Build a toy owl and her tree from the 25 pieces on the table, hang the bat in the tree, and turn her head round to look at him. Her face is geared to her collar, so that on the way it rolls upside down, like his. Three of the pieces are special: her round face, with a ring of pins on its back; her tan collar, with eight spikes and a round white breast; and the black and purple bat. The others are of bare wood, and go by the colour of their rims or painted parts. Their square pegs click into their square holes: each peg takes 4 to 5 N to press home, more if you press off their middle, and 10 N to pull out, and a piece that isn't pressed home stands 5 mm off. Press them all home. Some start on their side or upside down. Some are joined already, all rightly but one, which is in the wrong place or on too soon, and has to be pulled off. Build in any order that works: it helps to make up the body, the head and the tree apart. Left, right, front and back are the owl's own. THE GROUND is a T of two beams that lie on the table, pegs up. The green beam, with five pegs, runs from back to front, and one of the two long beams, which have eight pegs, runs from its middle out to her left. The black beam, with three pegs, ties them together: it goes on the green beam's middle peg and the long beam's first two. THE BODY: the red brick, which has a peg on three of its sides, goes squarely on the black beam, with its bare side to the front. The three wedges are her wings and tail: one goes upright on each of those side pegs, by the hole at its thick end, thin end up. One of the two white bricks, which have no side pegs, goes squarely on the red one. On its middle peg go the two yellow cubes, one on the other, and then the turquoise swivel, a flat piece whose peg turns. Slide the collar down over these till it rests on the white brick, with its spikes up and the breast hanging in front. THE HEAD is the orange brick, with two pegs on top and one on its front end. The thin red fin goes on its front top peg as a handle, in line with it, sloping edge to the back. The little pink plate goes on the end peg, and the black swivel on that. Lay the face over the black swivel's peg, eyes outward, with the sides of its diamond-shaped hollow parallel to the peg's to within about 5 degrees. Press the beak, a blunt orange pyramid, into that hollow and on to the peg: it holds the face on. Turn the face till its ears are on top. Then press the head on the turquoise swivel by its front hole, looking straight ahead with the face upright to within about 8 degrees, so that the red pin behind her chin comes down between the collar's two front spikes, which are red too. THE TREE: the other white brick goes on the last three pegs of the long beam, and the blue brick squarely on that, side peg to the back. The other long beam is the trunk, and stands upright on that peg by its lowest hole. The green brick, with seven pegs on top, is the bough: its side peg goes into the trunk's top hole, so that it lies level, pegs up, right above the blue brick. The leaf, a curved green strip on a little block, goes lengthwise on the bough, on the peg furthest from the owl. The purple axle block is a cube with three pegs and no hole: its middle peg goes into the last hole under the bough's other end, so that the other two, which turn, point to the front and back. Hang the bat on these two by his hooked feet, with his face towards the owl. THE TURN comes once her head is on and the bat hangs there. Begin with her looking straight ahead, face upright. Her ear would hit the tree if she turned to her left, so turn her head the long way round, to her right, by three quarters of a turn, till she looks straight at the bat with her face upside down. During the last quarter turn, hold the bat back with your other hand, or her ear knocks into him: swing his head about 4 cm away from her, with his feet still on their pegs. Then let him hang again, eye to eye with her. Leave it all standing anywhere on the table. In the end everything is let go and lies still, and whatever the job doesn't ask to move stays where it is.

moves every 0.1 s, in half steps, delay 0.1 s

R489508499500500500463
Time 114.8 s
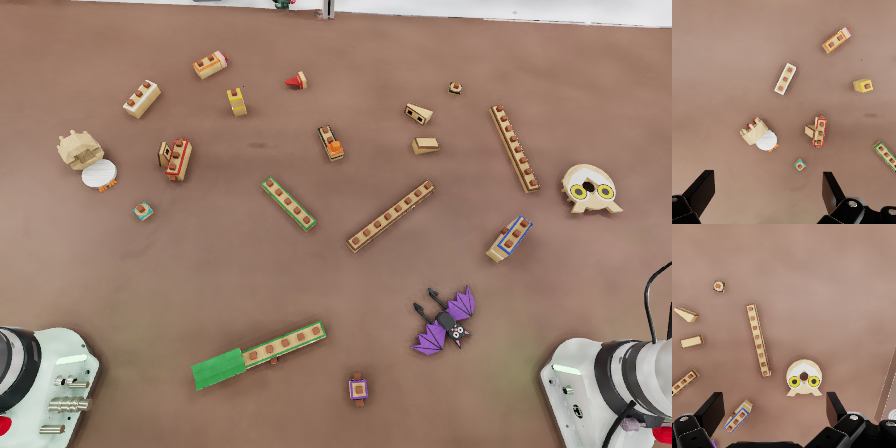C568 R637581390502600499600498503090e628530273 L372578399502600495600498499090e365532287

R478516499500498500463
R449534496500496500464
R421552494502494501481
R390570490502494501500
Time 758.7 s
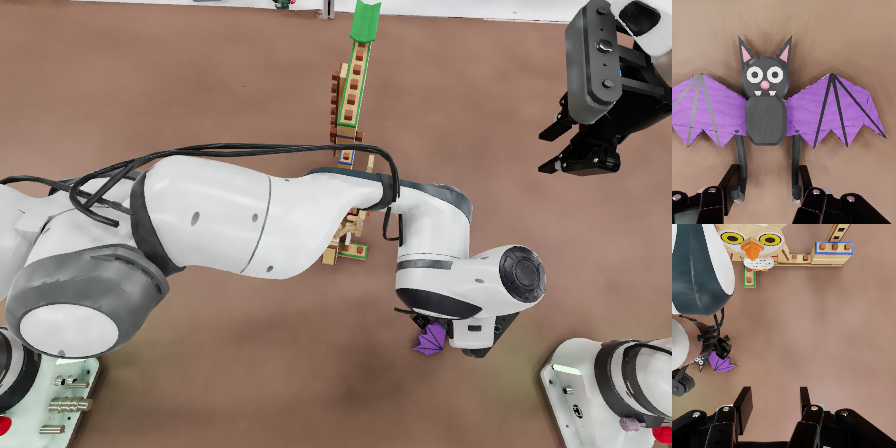C568 R573607324489599509516492598046e663538229 L550695287494600507428500431053e440591282

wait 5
L498500495
L498500495
L498500495
L498500495
L498500495
L498500495
L498500495
L497500496
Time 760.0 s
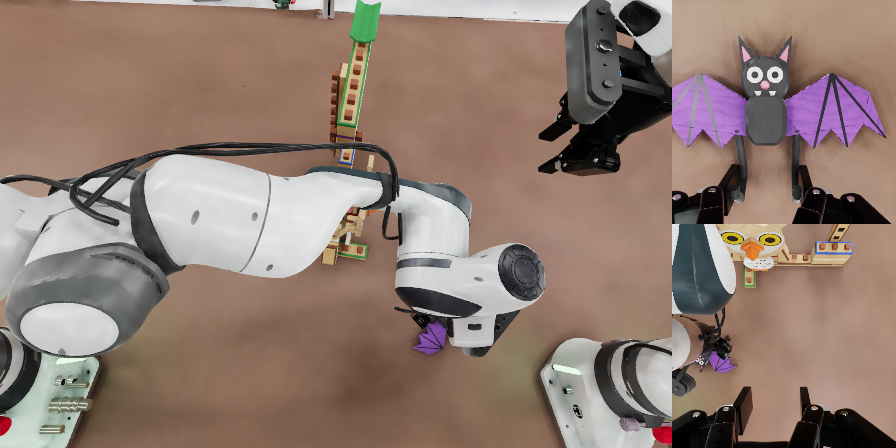C568 R573607324489599509516492598046e663538229 L551695288494600507428500431053e440591283

hold
hold
hold
R499506497496508498480 L498496499
R500512496492516498480 L498492499
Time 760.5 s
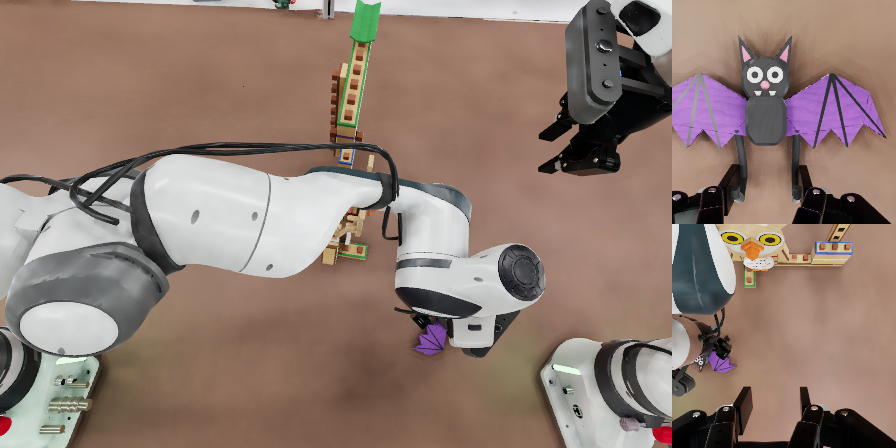C568 R573607324489599509516492598045e663538229 L550695287494600506428500431053e440591283

R498530486482536496481 L498480499
R499544478471552495500 L497468501
R497562465460570492500 L493450501
R495570458451584490500 L488434503504500502490
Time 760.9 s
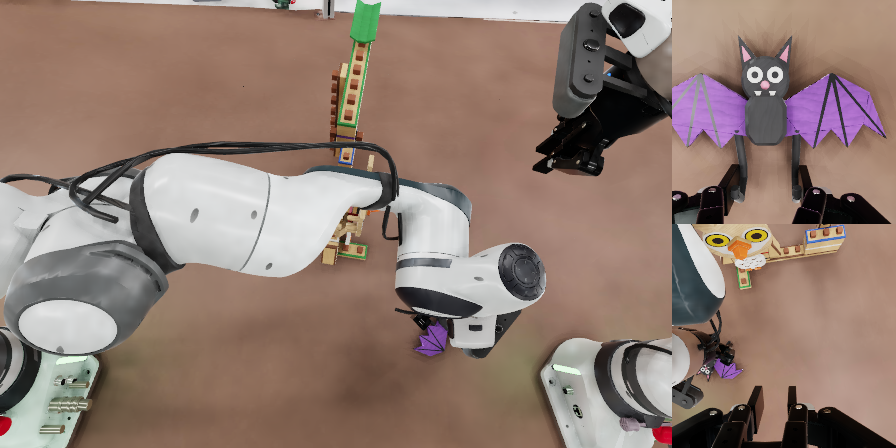C568 R573610323491599505534498594025e660536231 L551694287495600505428500431053e439590283

R492572456446592488500 L464414501507496499490
R490570455445596485500 L440402496510494498490
R487562456445598481500 L407388491516488494490
R485556457444598478500 L378380491520482490490
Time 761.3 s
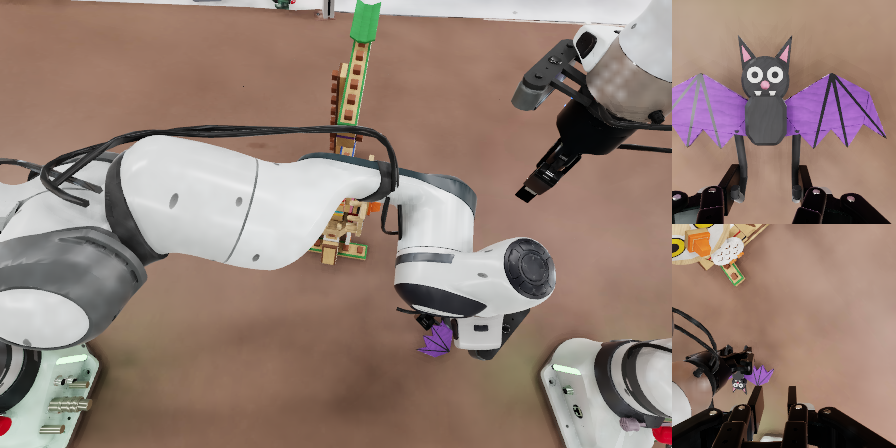C568 R572622316494599484573515567025e651532235 L550685286498600506428503430053e436582284

R479548459444598474500 L356374492524480487490
R475544459444596474500 L339374495527478486490
R471540462444594469500 L343384501526480488490
R468536460442594468500 L352394505526480488490
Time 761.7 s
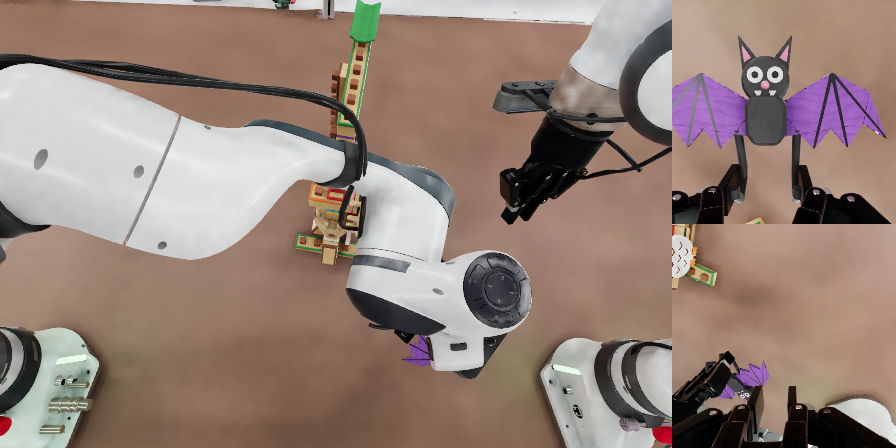C568 R571631309493593463597515519025e641528242 L536669281504599513434512426053e423559284

R466532464441592466500 L383416509520484490490
R463530467440590463500 L414434508515486492490
R461526470439590460500 L447456510510488494490
R457522473437588459500 L473470510507490494490
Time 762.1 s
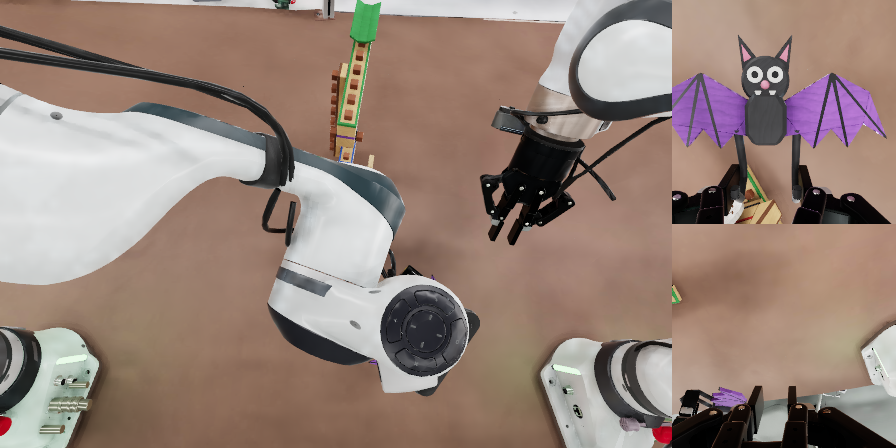C568 R567638303487582444595494470025e632527251 L521658281507597522439522424053e409543278

R455518479434586458500 L491478509503492495490
R455514483432582457500 L499482506502494496490
R453512491430580456500 L503480508502494496490
R451510497428578455500 L505478509502494496490
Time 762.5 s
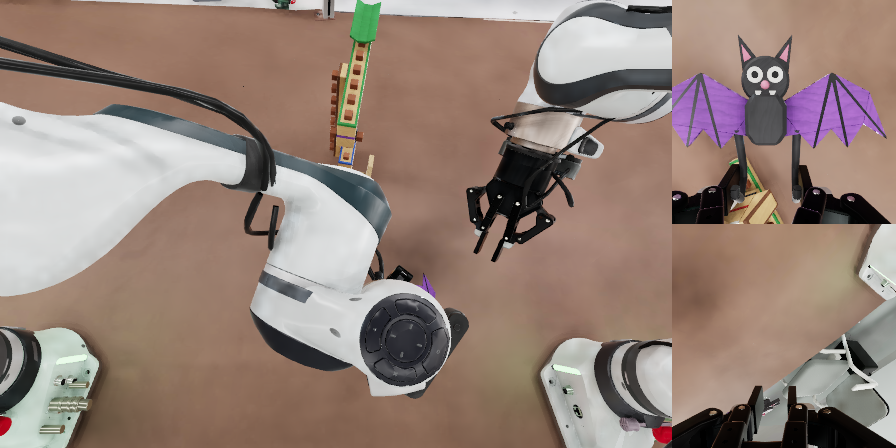C568 R562643298477566429569460440025e623528261 L518658281508597523440523424053e406540276

R450506503426576454500 L506478507502494496490
R448504507425574453500 L504480506
R448502513424570455500 L502486505
R448500516422566454500 L500492504
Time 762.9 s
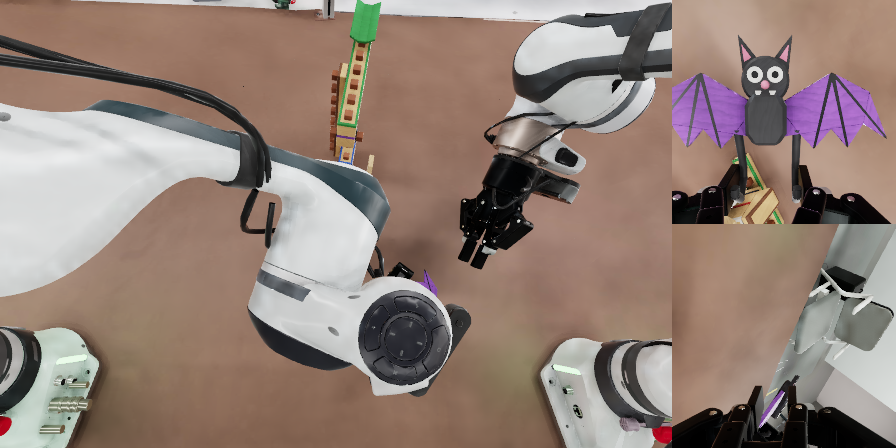C568 R556646295463548420530425441025e616530272 L518655281509597524442524422053e405540275

R449500514429556462500 L499500502
R449500509438548468500 L499504502
R453500500454534480500 L497506501
R457498493470524488500 L498506499
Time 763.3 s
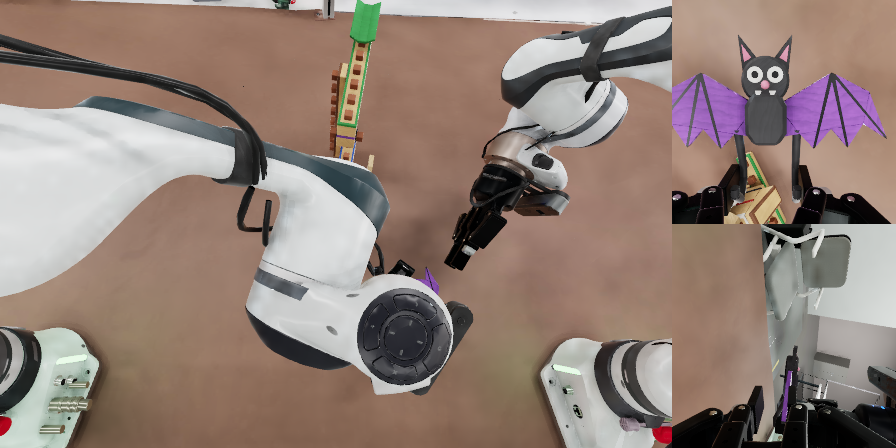C568 R550648295450530419497406466025e611534281 L518654282509597524443525422053e405539275

R464494492482516496500 L499506497
R468490489491510500500 L500506496
R474488490494508504500 L500504496
R479490492496508505500 L499504497
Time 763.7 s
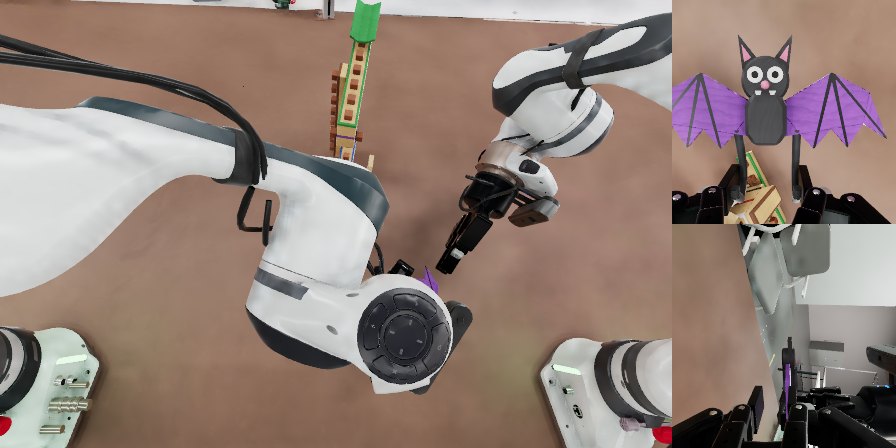C568 R546649293447526419491404475025e608536283 L518654282509597525443525422053e405539275

R483490499498508504500
R486490502498508504500
R486490502498508504500
R485490504498508504500
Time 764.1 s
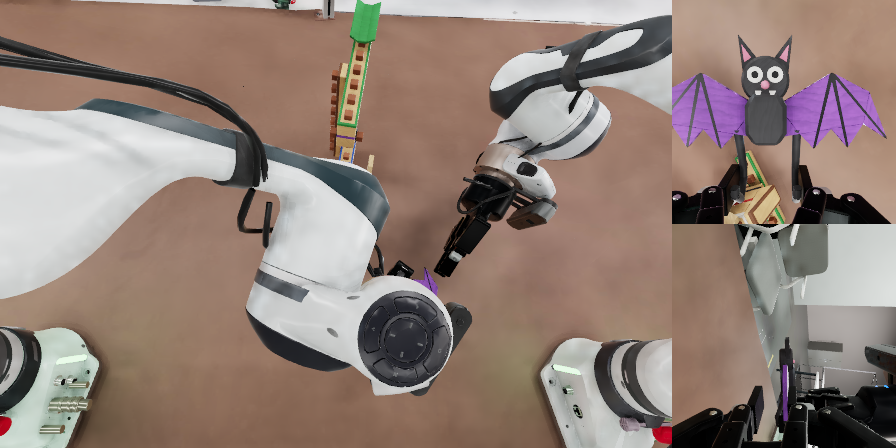C568 R546649292447525419491403476025e608536283 L518655282509597525443525422053e405539275

R485490504498508504500
R490492502498506504500
R496494500
R498494499
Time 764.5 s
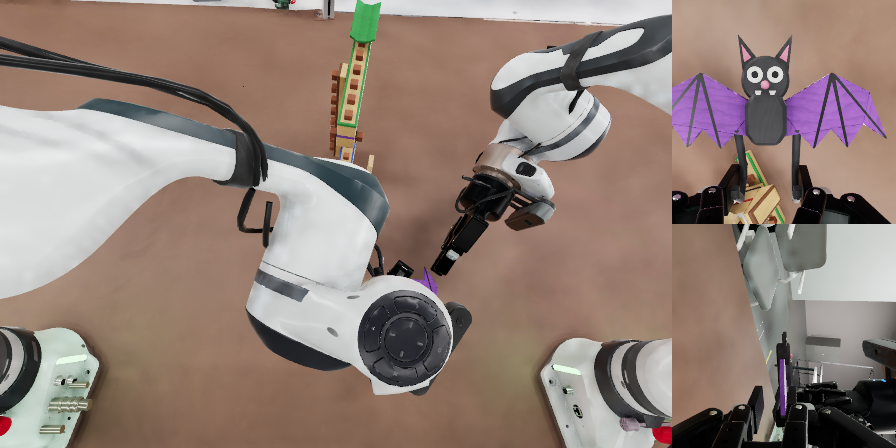C568 R544649292445524420491403477025e608536283 L518655282508597525443525422053e405539275

R500494500
R500496500
R502496501
R502496501
R503496499
R503496499
R503496499
hold
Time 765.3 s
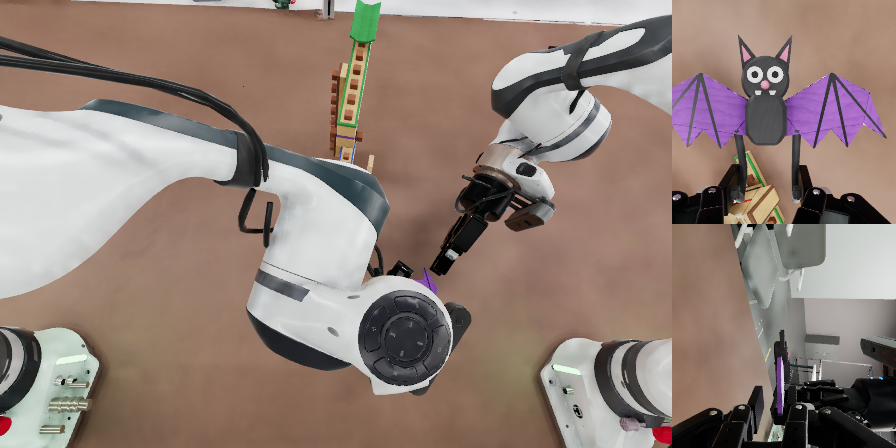C568 R544648293444524421491403477025e608536283 L518655282508597524442525422053e405539275

hold
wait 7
R492502489
R484504477
R476508467
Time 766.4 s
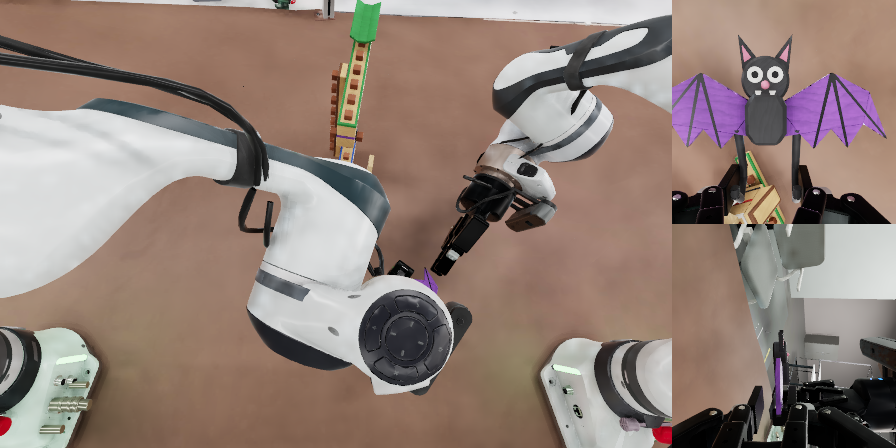C568 R544648292444523421492403477025e608536282 L518655282508597524443525422053e405539275

R468510460
R468514460
R469516463
R473516472
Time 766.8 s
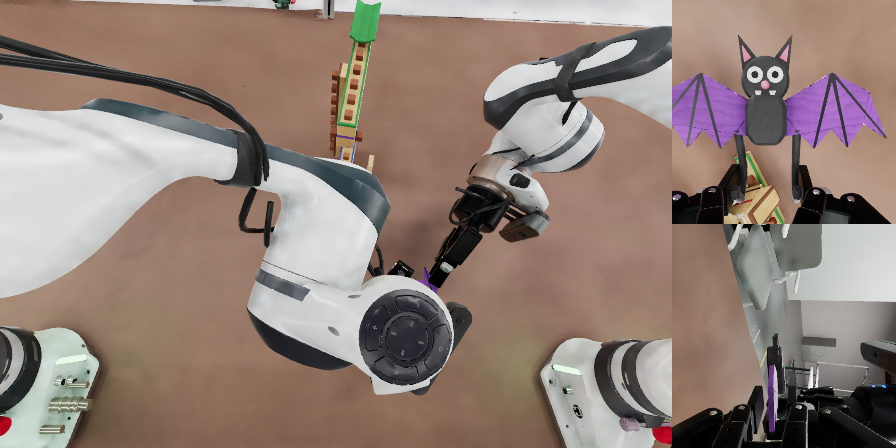C568 R540648286445522420492403479025e607535281 L518655282508597524443525422053e405539275

R477514478
R482512487
R486510491
R488508497
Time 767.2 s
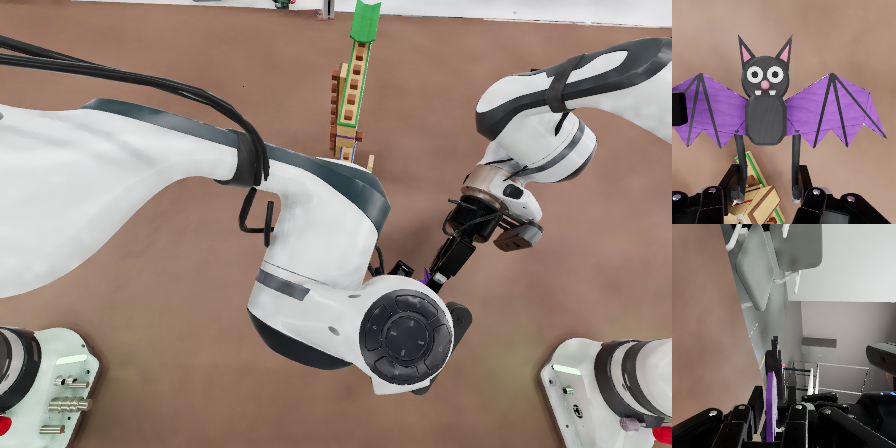C568 R538650283445522420492403479025e606535280 L518655282508597524443525422053e405539275

R489506499
R491506500
R491506500
R491506500
R494506499
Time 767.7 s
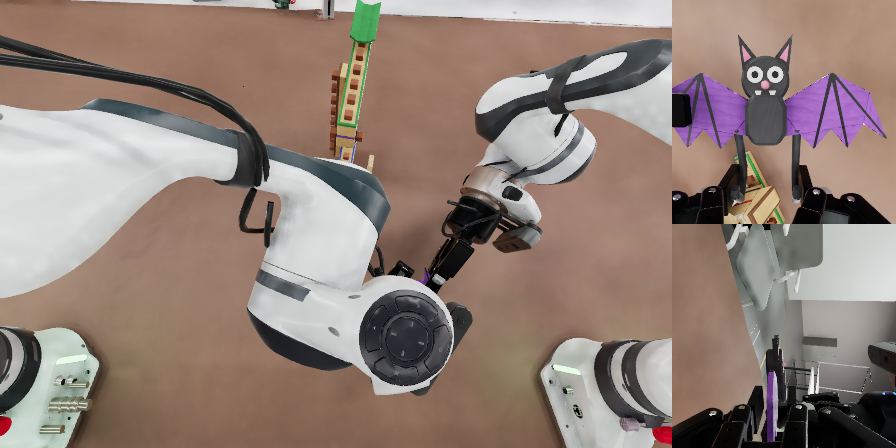C568 R537650282444523420492403478025e606535280 L518655282508597524443525422053e405539275

R496502500
hold
hold
hold
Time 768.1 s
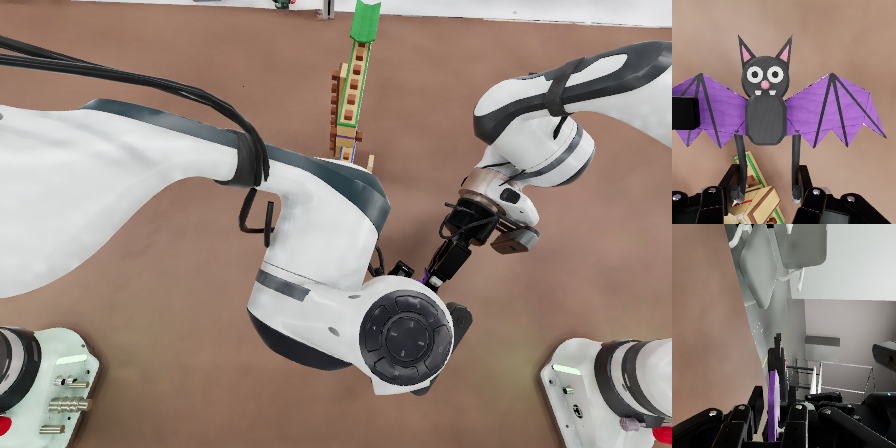C568 R537651282444524421492403477025e606535279 L518655282508597524443525422053e405539275

R503500504500502500474
R501500503500502500474
R502500501500500500475
R500500500500500500492
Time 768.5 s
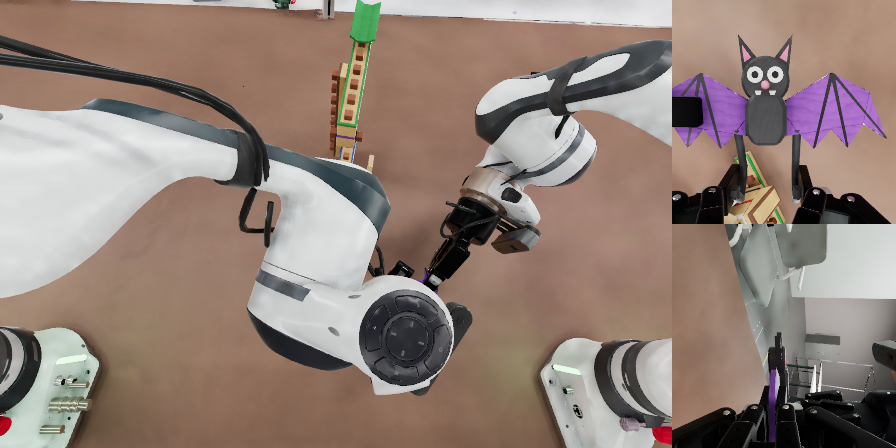C568 R537651282443524421492403477007e607535280 L518655282508597524442525422053e405539275

R500500500500500500494
R500500500500500500494
R500500500500500500494
R501500498
hold
R500500500
R500500500
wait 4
L500500500500500500515
L500500500500500500515
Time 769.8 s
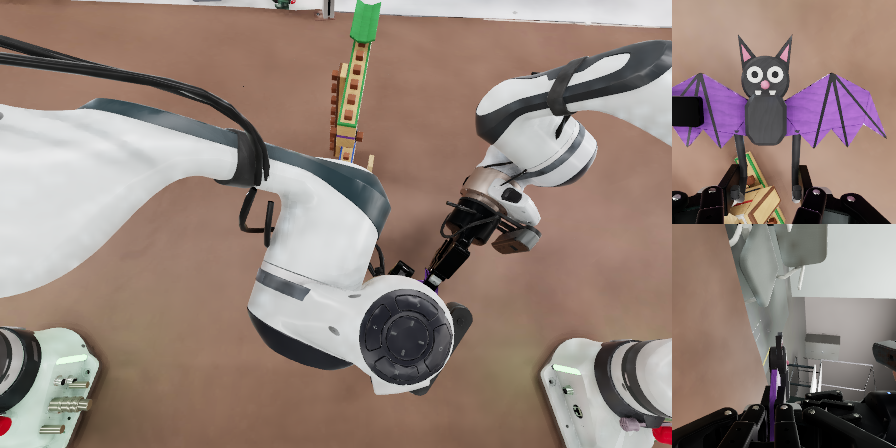C568 R537651282443524421492403477006e607535280 L518655282508597524442525422053e405539275

L500500500500500500515
L500500500500500500509
hold
hold
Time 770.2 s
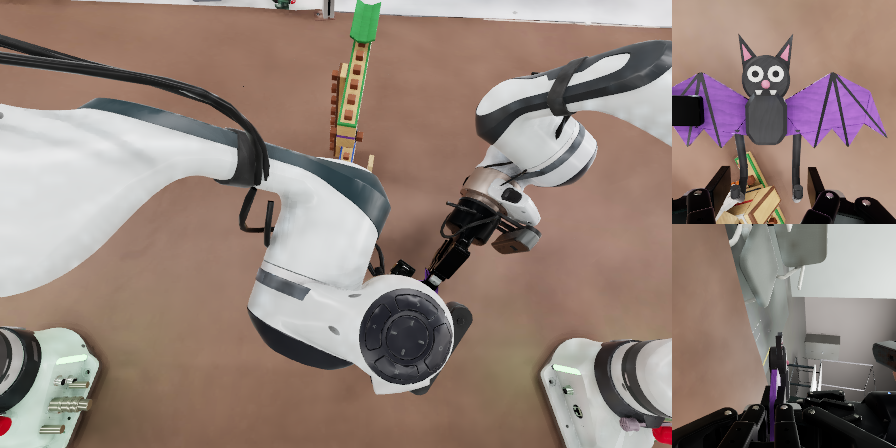C568 R537651282443524421492403477006e607535279 L518655282509597524442525422068e405539275

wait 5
L501496498
L499490497
L498476495
L497462492
L493444492500498500500
L488428492500494500500
L482414505501478498500
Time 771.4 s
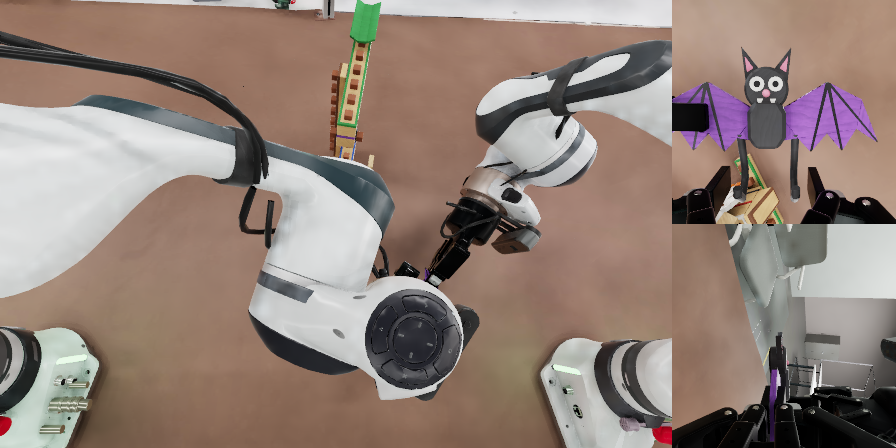C568 R537651282443524421492403477006e607535280 L519652280509597523443523421068e404539275

L478404518500464496500
R506500510504502506494 L474400536500438491500
R514502522506506510494 L473402549497416488500
R531506552517516526494 L472412560496398485460
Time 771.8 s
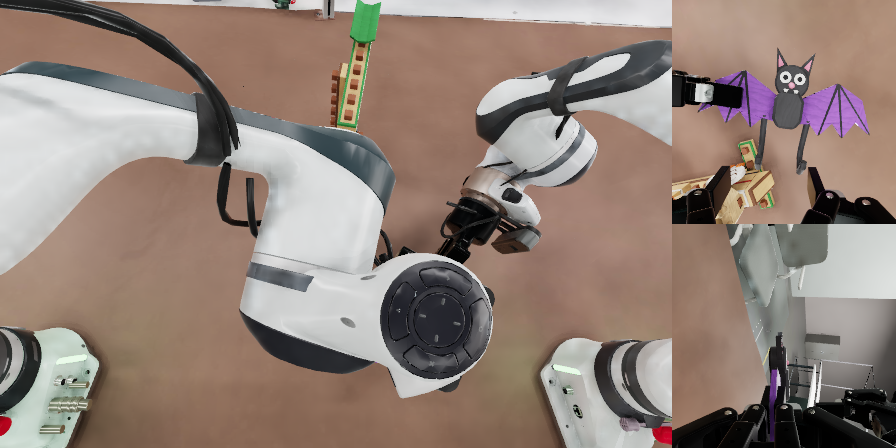C568 R537651283443524421493403476006e607535280 L518640282506597522459522412068e401536272

R547508578527524537494 L474420565495390482460
R568512609538534551494 L476434566495386482461
R581514629546542557494 L475444563495384482478
R587514638554546559494 L474450561494384484494
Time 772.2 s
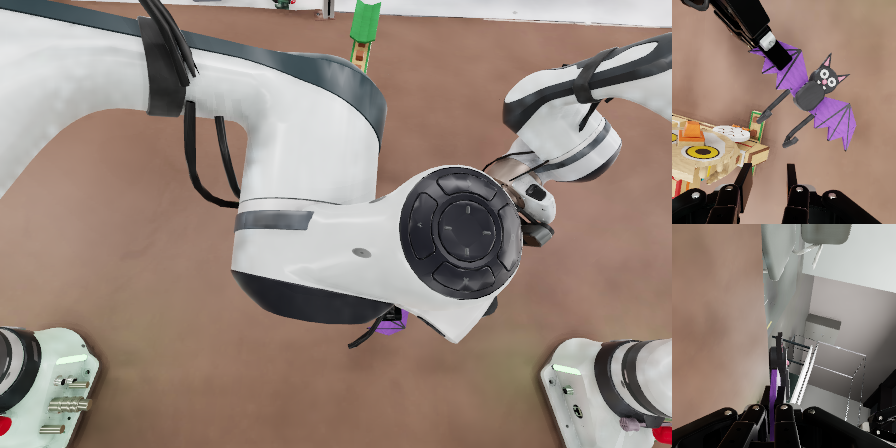C568 R543652294430523432507408461006e611535282 L516630291502598521512520403030e398535270

R588516641559546559494 L475454559494384484500
R586518640563544554494 L475454557496384485500
R586522640565544550494 L474456554497384483500
R586526642568544543494 L475458552499384484500
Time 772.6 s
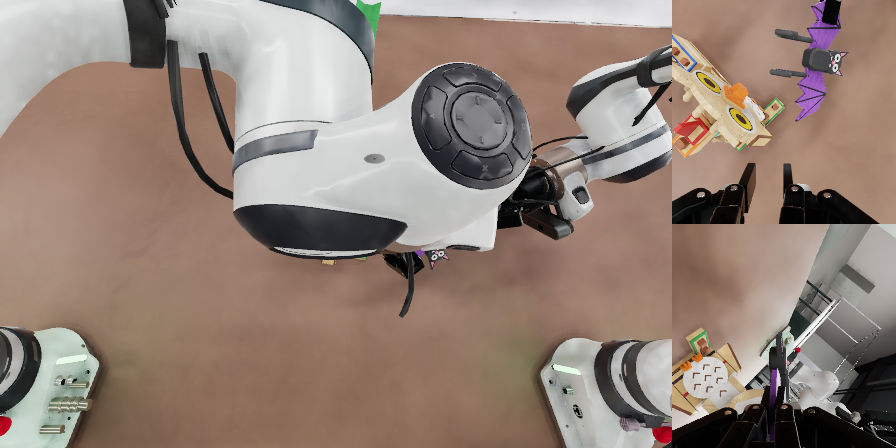C568 R557653316410518460517431430006e618536287 L513625300499598517564514425027e397535272

R587528645570546540494 L474458550498384486500
R569528641569544532494 L473460549498384486500
R552528633567542527494 L473460547498384486500
R502526609559536519494 L473462547498384486500
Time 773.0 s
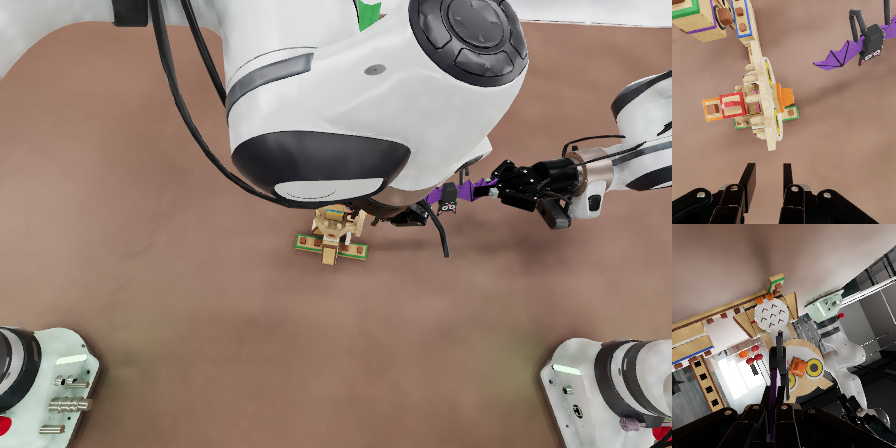C568 R568654336401509491505465407006e622540295 L511621307496599514596507472027e397535273

R456524588551532513494 L472464544497386488500
R403518560540524508494 L471466544497386488500
R367512539532516506494 L471468542496386489500
R360510520523510502494 L470472539496384489500
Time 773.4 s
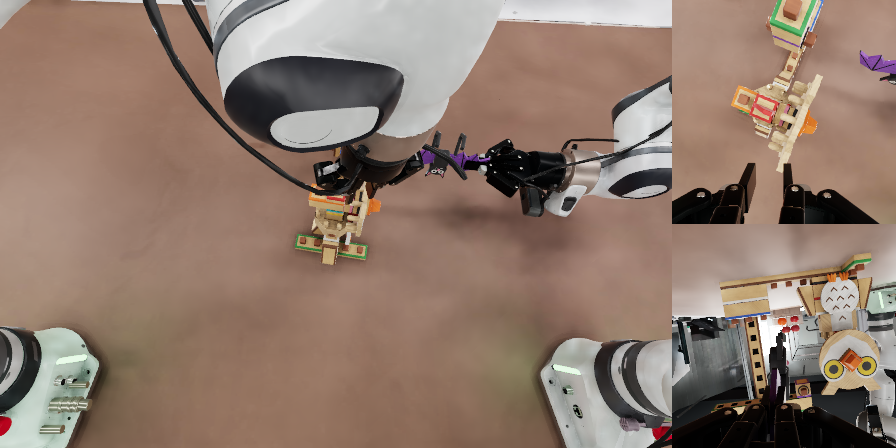C568 R563655351401501512487491401006e620544300 L508618314496600509596501528027e396535274

R364506511516506499494 L470476539496384489500
R385502510510502498494 L470488539496386489500
R401494513505500498494 L469498538494386490500
R412486518 L471514533495396491500
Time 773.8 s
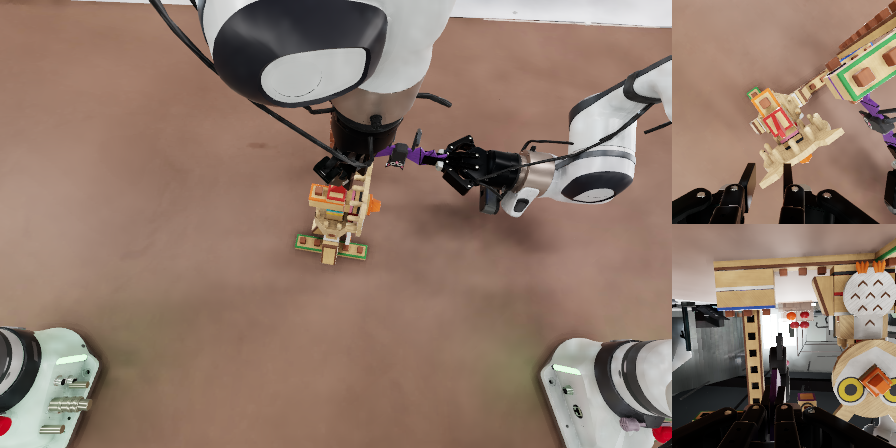C568 R543656353401499517483498401006e613544299 L506617320497600504566499575027e396535275

R414480523 L475526530494406493500
R412480523 L479536521498428495500
R409480519 L482542514498446495500
R417482516 L488536507501466494500
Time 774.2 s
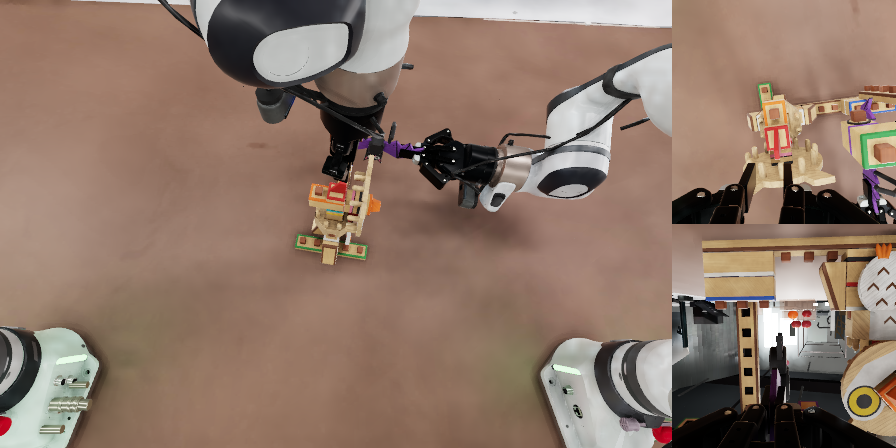C568 R532653355402499518482501402006e609543296 L503620325498600499529501596027e395535276

R426486516 L491530505502478496500
R445490514 L492518503502486496500
R458494513 L494510504502490496500
R470498512 L496504505502490496500
